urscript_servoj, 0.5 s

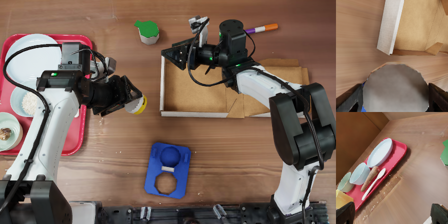R joints 18 119 70 25 -51 24, 456 29 153, 32 91 -26, 63 -41 -66, 71. L joints -4 89 67 -56 35 -19, 306 143 168, 15 -59 -79, 19 -77 61, 60. Camera 45 44 905, 29 0 -96, -2 -100 -1
servoj([0.3207, 2.0732, 1.2167, 0.4339, -0.8875, 0.4126]) # right
rq_move(63) # right
servoj([-0.0627, 1.5535, 1.1621, -0.9688, 0.6167, -0.3390]) # left
rq_move(92) # left

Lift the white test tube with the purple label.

servoj([0.2551, 2.0271, 1.1976, 0.2899, -0.7498, 0.5532]) # right
rq_move(84) # right
servoj([-0.3443, 1.4546, 1.0736, -0.9902, 0.3043, -0.5045]) # left
rq_move(203) # left
